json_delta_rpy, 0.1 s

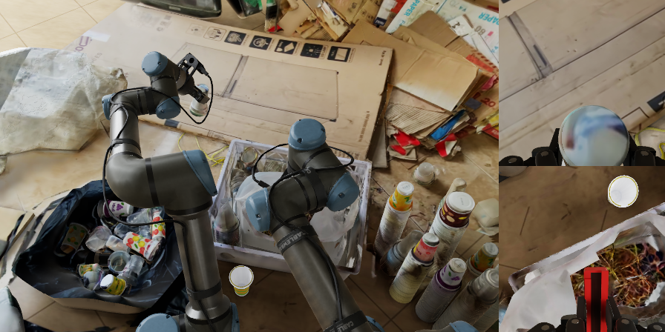R 340 -109 370, 4 -1 -100, 44 90 1, 20. L 844 288 228, 49 -31 -82, -63 -77 -9, 52. Camera -342 -108 1419, 60 11 -79, 19 -98 0

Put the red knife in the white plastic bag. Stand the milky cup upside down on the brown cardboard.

{"right": {"position": {"x": 4.4, "y": 14.5, "z": -10.7}, "rotation": {"roll": -0.5, "pitch": -0.6, "yaw": -6.0}, "grip": 0.00}, "left": {"position": {"x": 16.4, "y": -6.9, "z": -22.2}, "rotation": {"roll": -2.1, "pitch": -0.8, "yaw": 0.7}}}
